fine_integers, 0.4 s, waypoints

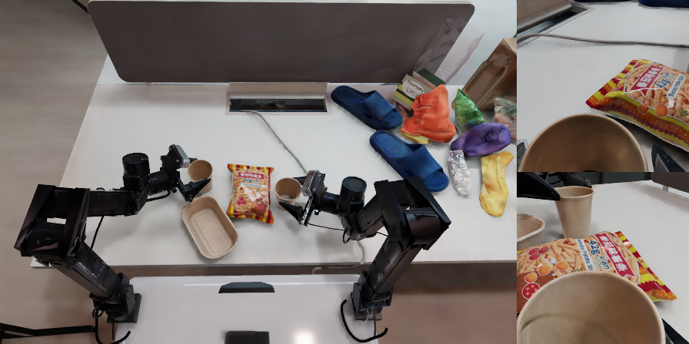R 294 -122 78, 40 90 -19, 91 -41 -1, 81. L 356 135 96, 50 -80 -32, -84 -54 2, 81. Camera -127 -15 869, 53 -2 -85, -2 -100 2
29400,-12187,7831,-16833,-10775,-13726,8063,35561,13500,9630,19121,-10273,13536,8125

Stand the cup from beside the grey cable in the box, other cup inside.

29565,-12235,7799,-16950,-10636,-13795,7238,35759,13588,9685,19198,-10104,13605,7462
